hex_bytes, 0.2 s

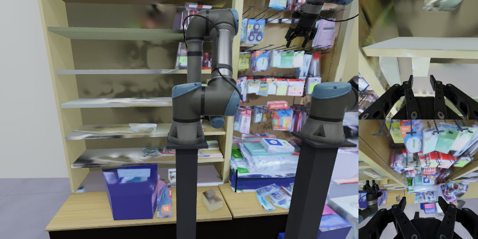R 663 -138 1100, -2 88 48, 100 0 2, 88. L 198 156 1242, -6 -36 93, -100 1 -6, 52. Camera 887, 0 25 97, 100 0 0

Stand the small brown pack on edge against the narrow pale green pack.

8008008008008008000007C580E7B68177FA7F9000
